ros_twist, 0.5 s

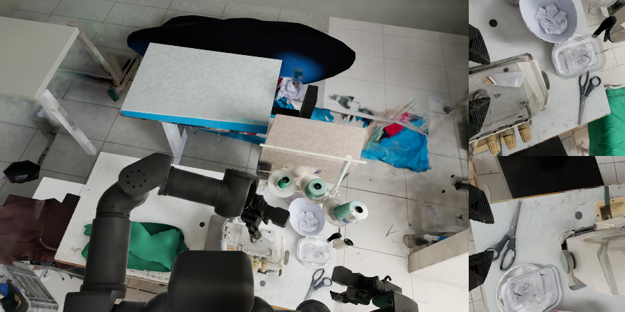R 138 -401 214, 11 29 -95, 94 -35 0, 36. L 316 -142 287, -12 -28 -95, -90 43 -1, 43. Camera 31 -49 1401, 46 2 -89, 4 -100 0

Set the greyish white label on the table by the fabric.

right_twist: {linear: {x: 0.000, y: 0.000, z: 0.000}, angular: {x: 0.00, y: 0.00, z: 0.00}}
right_gripper: {position: 0.036}
left_twist: {linear: {x: -0.007, y: -0.016, z: -0.035}, angular: {x: 0.00, y: 0.00, z: 0.00}}
left_gripper: {position: 0.042}
